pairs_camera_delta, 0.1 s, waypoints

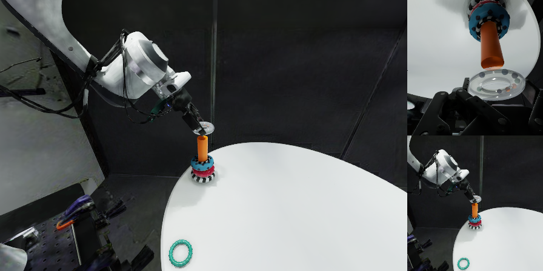R -1 -24 563, 58 70 42, -6 -48 88, 84. Camera 473, -1 -88 -48

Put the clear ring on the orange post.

position x=-4 y=+31 z=+14 rotation rx=-0.1 ry=+0.0 rz=+0.0 grip=-13
